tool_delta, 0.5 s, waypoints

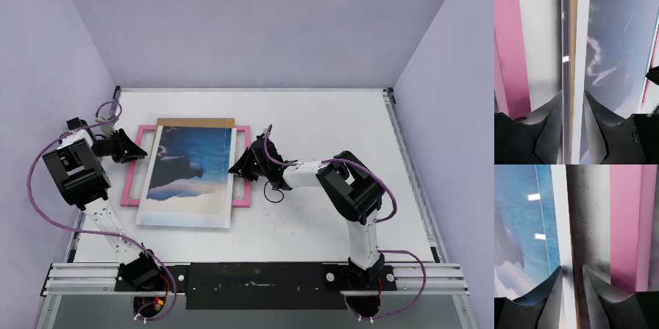R -43 904 509, -62 59 53, 67 74 -5, 20. L -370 885 566, 65 57 50, 66 -75 1, 19. Camera 934, 0 86 51, 100 0 0

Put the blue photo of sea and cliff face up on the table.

R498532490490498500483 L499498500501500500495
